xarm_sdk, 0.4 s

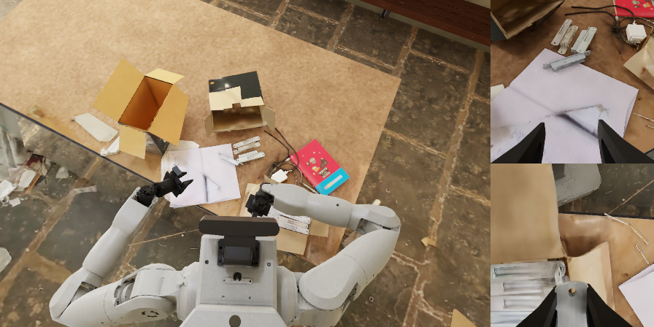R 316 -54 139, -18 15 -97, 35 93 8, 22. L 445 251 206, 56 -63 -53, -74 -67 2, 45. Camera 50 -6 1447, 36 0 -93, 5 -100 1
right.set_servo_cartesian([316.2, -54.4, 138.9, 175.5, -12.8, 160.4])
right.set_gripper_position(207)
left.set_servo_cartesian([444.8, 251.2, 206.4, 178.2, -57.8, -46.0])
left.set_gripper_position(422)

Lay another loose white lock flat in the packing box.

right.set_servo_cartesian([307.8, -108.8, 121.3, 176.0, -11.7, 166.1])
right.set_gripper_position(0)
left.set_servo_cartesian([444.7, 251.2, 206.2, 178.1, -57.7, -45.9])
left.set_gripper_position(427)
